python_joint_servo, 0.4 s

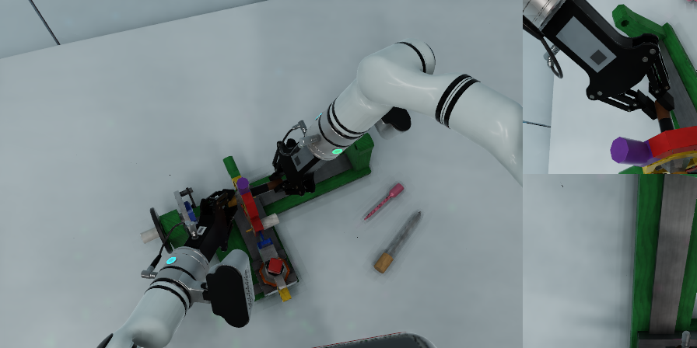R joints 59 100 -131 -43 -87 -62 -80, 359 -47 85, -5 44 -90, -99 -13 -1, 13. L joints -1 -110 135 95 177 24 -130, 343 39 100, 62 -48 -62, -69 5 -72, 21. Camera 112 49 1063, 26 -7 -96, -26 -97 0
right.servo_j([1.035, 1.754, -2.290, -0.753, -1.519, -1.084, -1.398])
right.gripper.move(0.013)
left.servo_j([-0.014, -1.911, 2.354, 1.664, 3.094, 0.425, -2.273])
left.gripper.move(0.021)

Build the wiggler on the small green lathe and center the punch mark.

right.servo_j([1.031, 1.754, -2.285, -0.746, -1.510, -1.082, -1.414])
right.gripper.move(0.028)
left.servo_j([-0.014, -1.913, 2.359, 1.664, 3.096, 0.424, -2.273])
left.gripper.move(0.000)
